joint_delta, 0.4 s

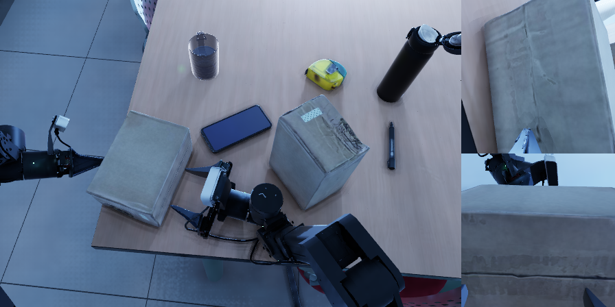R joints 38 141 70 73 -41 -1, 363 139 53, 16 99 0, 99 -16 1, 84. L joints 27 122 78 -50 67 35, 395 334 62, 40 -83 -38, -29 -51 81, 0. Camera 100 9 758, 46 6 -89, 15 -99 1

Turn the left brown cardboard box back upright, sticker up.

R499497499502501500499 L500498497507490495500
